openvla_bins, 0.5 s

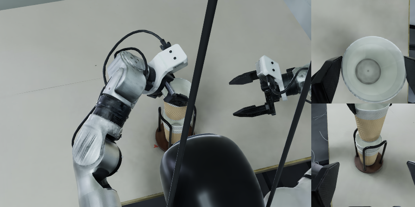R 183 -12 874, -91 23 35, 2 -80 59, 81. L 55 -30 863, 65 21 73, 40 73 -56, 71. Camera 879, 0 -59 -81

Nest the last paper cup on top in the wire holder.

128 128 128 128 128 128 255 128 156 166 127 128 127 204
